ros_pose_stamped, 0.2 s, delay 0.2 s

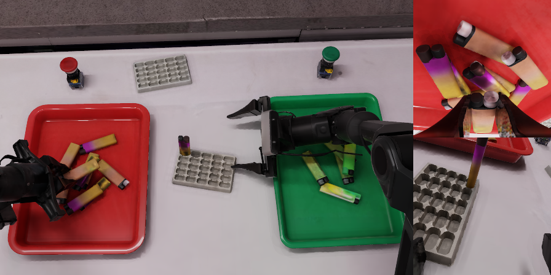R 386 -81 33, 12 88 -46, 97 0 24, 100. L 313 250 65, 32 -41 -86, 88 46 11, 22. Camera -2 0 871, 43 -2 -90, -6 -100 0
right_pose: {position: {x: 0.3861, y: -0.0807, z: 0.0334}, orientation: {x: -0.561, y: -0.646, z: -0.433, w: 0.284}}
right_gripper: {position: 0.0996}
left_pose: {position: {x: 0.3130, y: 0.2500, z: 0.0654}, orientation: {x: 0.511, y: 0.817, z: -0.090, w: 0.253}}
left_gripper: {position: 0.0218}

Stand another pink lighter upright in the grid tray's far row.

right_pose: {position: {x: 0.3852, y: -0.0827, z: 0.0284}, orientation: {x: -0.566, y: -0.650, z: -0.423, w: 0.281}}
right_gripper: {position: 0.0997}
left_pose: {position: {x: 0.3160, y: 0.2321, z: 0.0855}, orientation: {x: 0.618, y: 0.729, z: 0.020, w: 0.293}}
left_gripper: {position: 0.0111}
